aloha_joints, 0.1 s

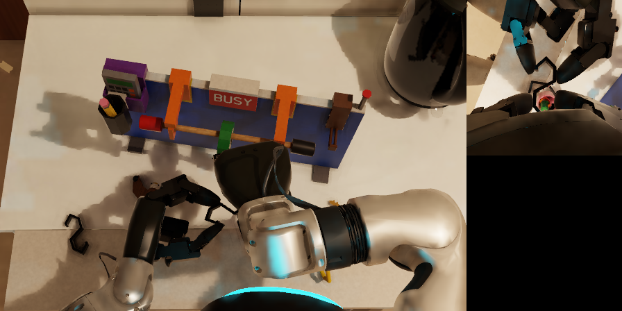R joints -86 -22 78 -24 58 91 -42, 263 31 157, -8 16 -98, 85 53 2, 21, tips -30 70 126, -26 99 122, -56 44 54. L joints 3 48 -37 -32 -37 13 42, 248 58 142, 30 -94 -17, 95 31 1, 23, tips 7 71 130, 3 100 133, 43 41 59. Camera 16 30 871, 40 2 -92, 10 -100 2
[0.055, 0.838, -0.644, -0.552, -0.647, 0.221, 0.738, 0.23, 0.007, 0.071, 0.130, 0.003, 0.100, 0.133, 0.043, 0.041, 0.059, -1.500, -0.383, 1.355, -0.415, 1.013, 1.587, -0.726, 0.22, -0.030, 0.070, 0.126, -0.026, 0.099, 0.122, -0.056, 0.044, 0.054]

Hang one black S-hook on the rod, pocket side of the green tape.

[0.054, 0.839, -0.645, -0.552, -0.646, 0.221, 0.737, 0.11, 0.007, 0.071, 0.130, 0.003, 0.100, 0.134, 0.043, 0.041, 0.059, -1.500, -0.383, 1.355, -0.415, 1.013, 1.588, -0.726, 0.39, -0.030, 0.070, 0.126, -0.026, 0.099, 0.122, -0.056, 0.044, 0.054]
